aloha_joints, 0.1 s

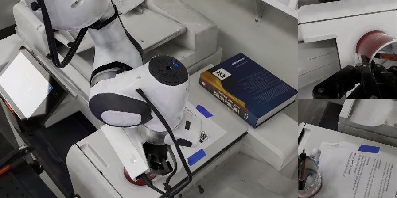R joints -21 17 -1 -147 24 162 -32, 392 -156 74, 0 13 -99, 24 96 12, 6. Camera 26 -515 832, 50 49 -71, 70 -71 0
[-0.363, 0.304, -0.016, -2.571, 0.422, 2.831, -0.559, 0.07]

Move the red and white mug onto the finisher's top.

[-0.394, 0.317, 0.014, -2.574, 0.462, 2.864, -0.610, 0.00]
